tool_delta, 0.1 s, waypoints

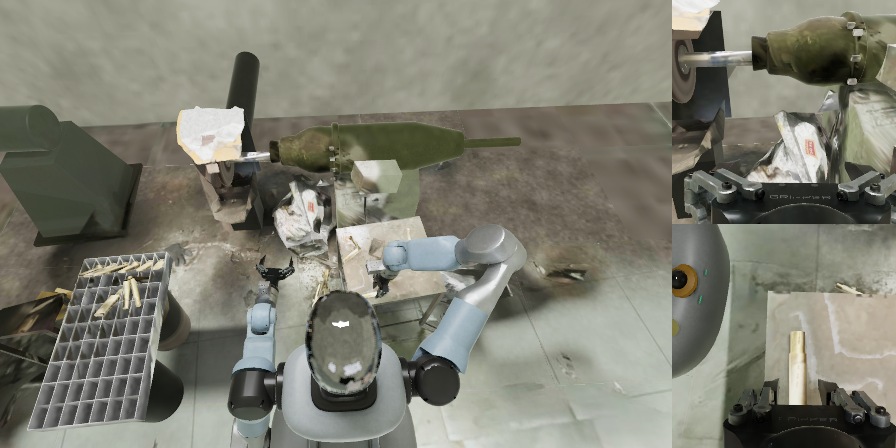R 140 1330 554, -17 99 -3, -19 0 98, 41. L -244 1255 682, 6 29 96, 100 2 -7, 104. Camera 1352, -1 83 55, 100 1 0

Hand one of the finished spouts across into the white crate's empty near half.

R499500506500500500459
